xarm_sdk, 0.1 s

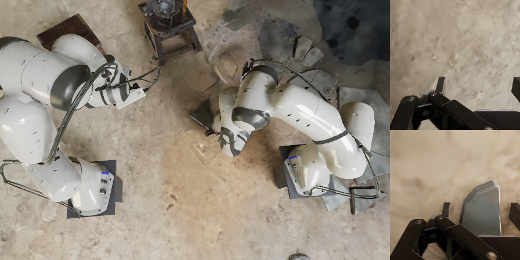R 267 -112 4, 19 10 -98, -46 89 0, 80. L 378 320 238, 0 0 -100, -44 90 0, 89. Camera -174 28 1324, 32 -2 -95, -8 -100 -1
right.set_servo_cartesian([266.8, -112.5, 4.3, 179.8, 12.3, -153.0])
right.set_gripper_position(768)
left.set_servo_cartesian([378.3, 320.1, 238.5, 179.8, -0.1, -153.7])
left.set_gripper_position(850)

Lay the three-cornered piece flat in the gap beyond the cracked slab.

right.set_servo_cartesian([269.3, -111.9, 12.6, 180.0, 11.8, -152.8])
right.set_gripper_position(774)
left.set_servo_cartesian([378.3, 320.2, 238.4, 179.8, -0.2, -153.7])
left.set_gripper_position(849)
